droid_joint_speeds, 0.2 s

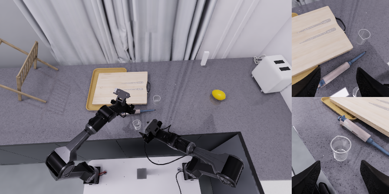R joints 50 66 -31 -12 4 11, 213 -36 77, 50 64 -58, 78 -62 -2, 72. L joints -40 83 -76 10 42 -14, 332 52 169, 60 -35 -72, -50 -86 0, 61. Camera -100 -40 950, 52 -1 -86, -4 -100 -1

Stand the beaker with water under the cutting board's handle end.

[-0.05, 0.32, -0.03, 0.09, -0.29, -0.12, 0.28, 0.21, -0.31, 0.26, -0.15, -0.05, 0.21, 0.38]
